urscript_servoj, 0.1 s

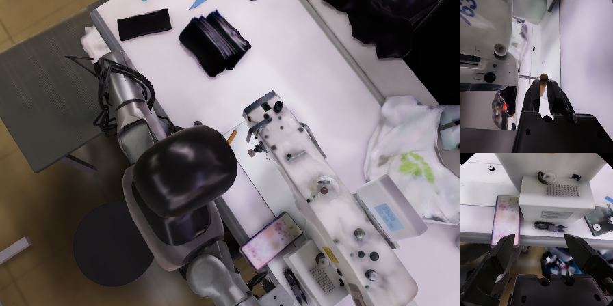R joints 62 -107 39 -29 49 -63 -33, 76 -264 93, 67 6 -74, 8 -100 0, 81. L joints -29 83 -102 -42 26 29 45, 147 93 62, 71 -60 -38, -48 -1 -88, 11. Camera 55 -92 1051, 10 16 -98, 85 -53 0
servoj([1.0831, -1.8648, 0.6849, -0.5140, 0.8474, -1.1050, -0.5686]) # right
rq_move(3) # right
servoj([-0.5025, 1.4430, -1.7827, -0.7318, 0.4532, 0.4995, 0.7830]) # left
rq_move(220) # left

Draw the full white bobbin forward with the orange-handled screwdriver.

rq_move(0) # right
servoj([-0.4903, 1.4070, -1.7718, -0.7668, 0.4278, 0.5313, 0.7902]) # left
rq_move(255) # left
